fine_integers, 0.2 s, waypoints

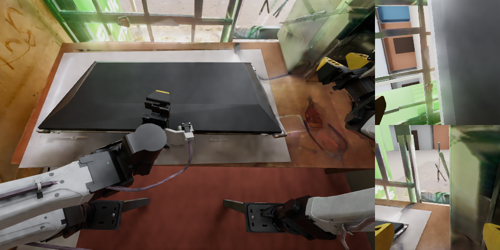R 442 -463 201, 97 25 0, 24 -97 -3, 81. L 287 53 157, 92 -21 -34, -33 8 -94, 94. Camera 69 -16 564, 39 1 -92, 1 -100 0
44243,-46250,20135,-20797,-2263,-20729,8055,28705,5327,15739,-13106,16526,-11626,9400

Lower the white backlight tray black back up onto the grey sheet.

42791,-43100,19930,-20372,-3600,-20235,8038,27472,6290,14907,-13505,15526,-11981,9332
